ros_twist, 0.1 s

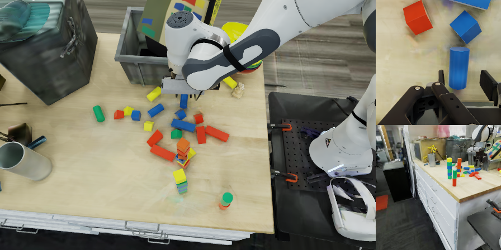R 566 -157 56, -1 0 -100, 100 0 -1, 51. Camera 508 364 824, 4 -45 -89, -100 -8 0

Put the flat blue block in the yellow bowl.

twist: {linear: {x: 0.001, y: 0.001, z: -0.043}, angular: {x: 0.00, y: 0.00, z: 0.00}}
gripper: {position: 0.051}
